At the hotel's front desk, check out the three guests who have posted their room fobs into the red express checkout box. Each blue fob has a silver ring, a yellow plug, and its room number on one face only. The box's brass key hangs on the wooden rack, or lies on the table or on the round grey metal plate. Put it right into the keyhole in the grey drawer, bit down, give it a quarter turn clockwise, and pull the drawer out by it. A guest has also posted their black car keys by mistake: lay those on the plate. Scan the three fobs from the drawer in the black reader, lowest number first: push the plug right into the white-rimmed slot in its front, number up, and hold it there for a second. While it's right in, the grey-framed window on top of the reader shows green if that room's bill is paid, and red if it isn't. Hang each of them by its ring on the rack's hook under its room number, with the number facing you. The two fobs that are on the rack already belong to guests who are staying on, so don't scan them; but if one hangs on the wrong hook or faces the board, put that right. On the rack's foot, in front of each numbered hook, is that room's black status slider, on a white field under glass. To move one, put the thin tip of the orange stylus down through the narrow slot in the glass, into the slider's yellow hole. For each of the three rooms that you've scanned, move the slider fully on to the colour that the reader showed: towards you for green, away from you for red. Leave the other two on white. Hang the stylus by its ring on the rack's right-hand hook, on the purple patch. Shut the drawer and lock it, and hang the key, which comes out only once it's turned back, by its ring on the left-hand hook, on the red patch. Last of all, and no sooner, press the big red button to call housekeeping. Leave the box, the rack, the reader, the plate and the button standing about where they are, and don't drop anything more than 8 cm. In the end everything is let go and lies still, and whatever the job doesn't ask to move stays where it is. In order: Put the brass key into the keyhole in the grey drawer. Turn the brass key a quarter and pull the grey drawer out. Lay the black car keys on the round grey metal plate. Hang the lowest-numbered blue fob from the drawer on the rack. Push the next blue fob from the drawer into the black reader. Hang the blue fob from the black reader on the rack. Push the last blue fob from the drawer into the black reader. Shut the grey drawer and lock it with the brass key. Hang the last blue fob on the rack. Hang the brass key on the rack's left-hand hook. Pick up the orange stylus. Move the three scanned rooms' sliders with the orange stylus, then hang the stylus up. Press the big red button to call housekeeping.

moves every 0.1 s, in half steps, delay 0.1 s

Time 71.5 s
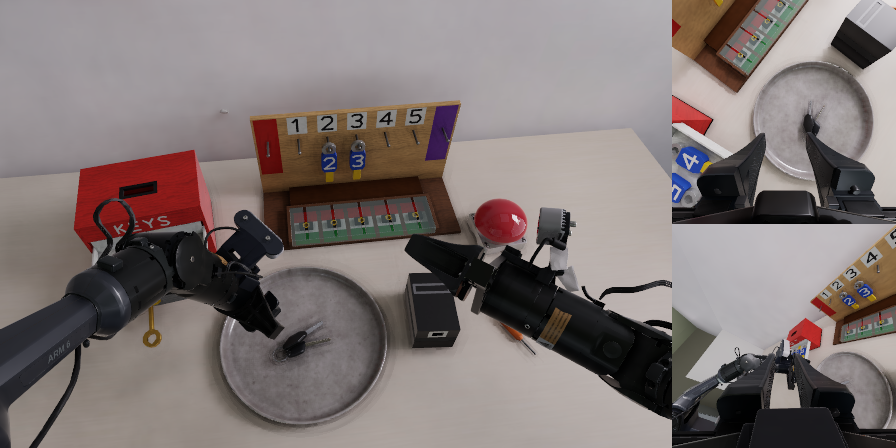C552 R523600318419504559533585541025 L471645331521592534579504439054

L342452550506398497500
L339462539507396495500
L348468526509402493500
L359470519511410493500
L396474513511434495500
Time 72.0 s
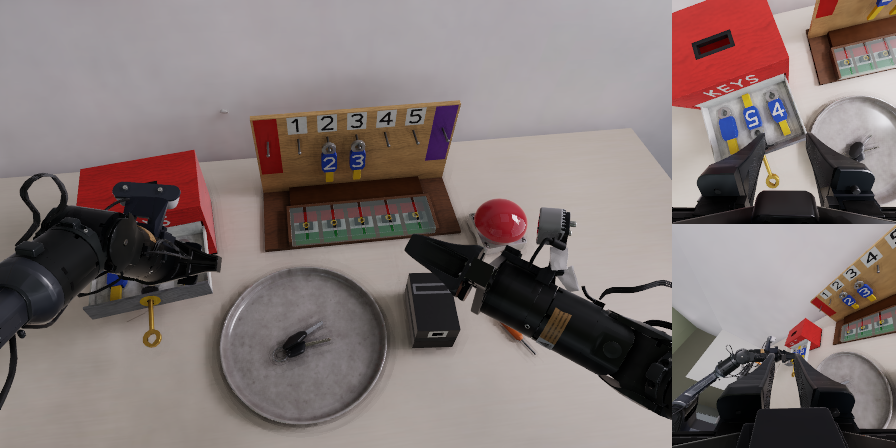C552 R523600318419504559533585541025 L440639339496590543600502506054

L427480510508456499500
L459484508506478501500
L477486508504490502500
L485486507504496502500
L487486507
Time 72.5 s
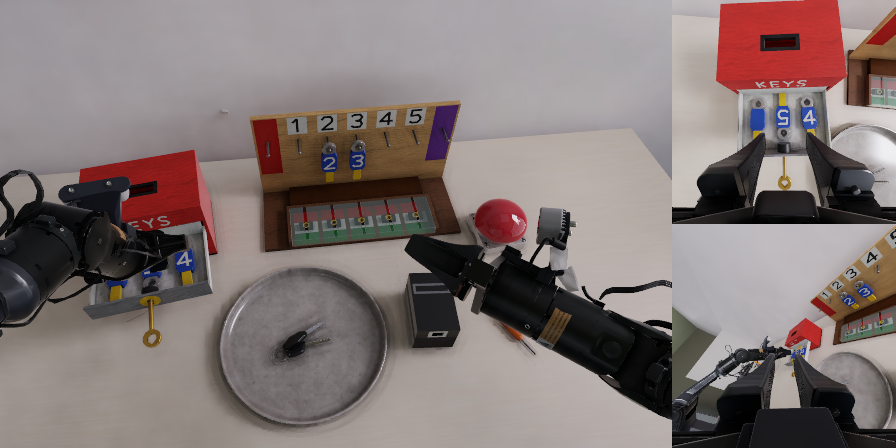C552 R523600318419504559533585541025 L432638339489589544597500524054

L489488507
L489488507
L491490505
L494492503
L496496500
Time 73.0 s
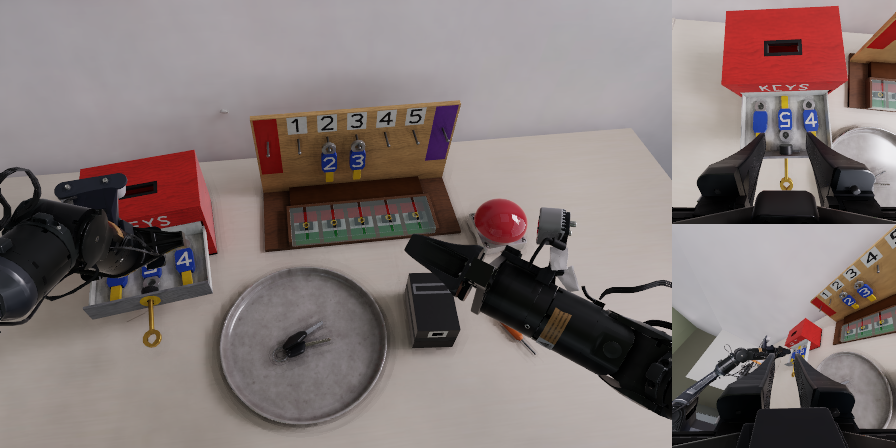C552 R523600318419504559533585541025 L431636340488589545597500525054

hold
hold
hold
hold
L494504503500500500487
L489508507500500500487
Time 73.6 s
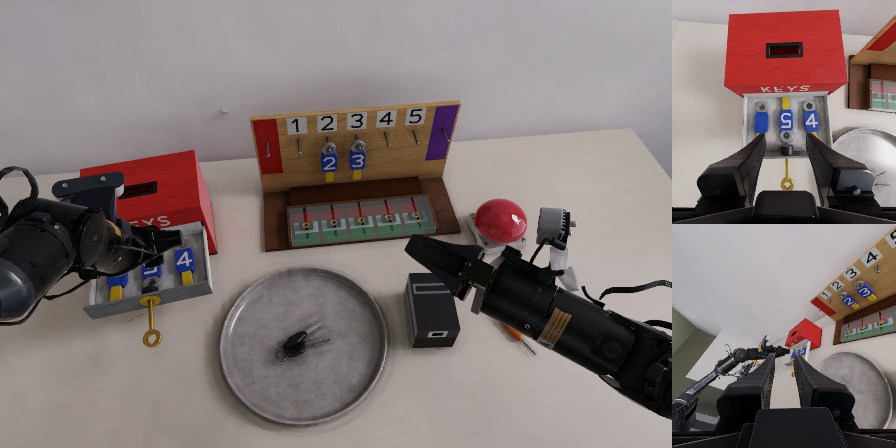C552 R523600318419504559533585541025 L430636340488588545597500525048

L468518517502502500494
L453528529504504500500
L440534536504506500500
L440536538506506501500
L454526531506506501500
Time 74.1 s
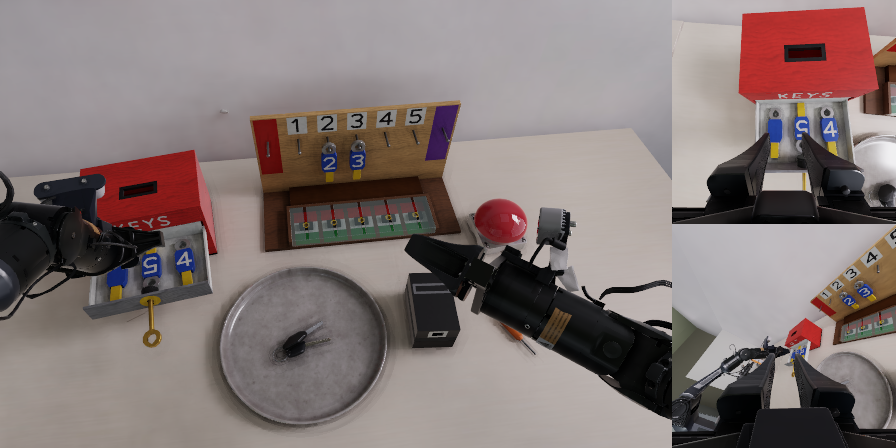C552 R523600318419504559533585541025 L420641343487588545597502524042

L471518525506504501500
L488510517504504498500
L499506514
L503504512
L503504510
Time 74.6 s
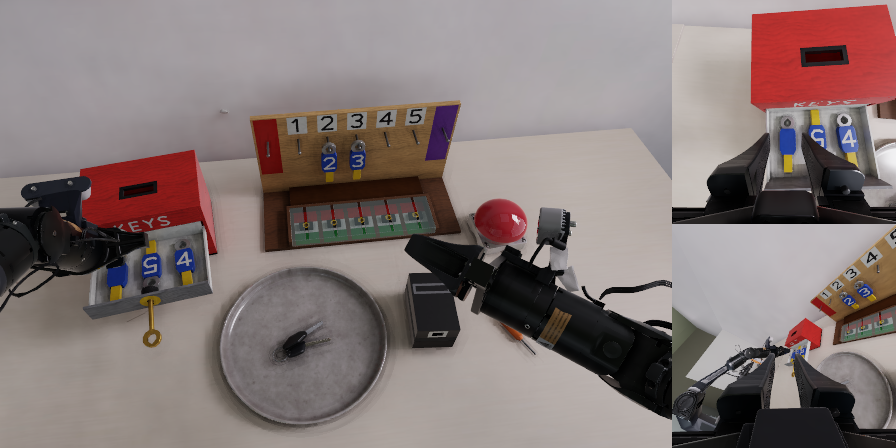C552 R523600318419504559533585541025 L416643345488588547597501523042

L503504510
L503504508
L503504508
L502502504
hold
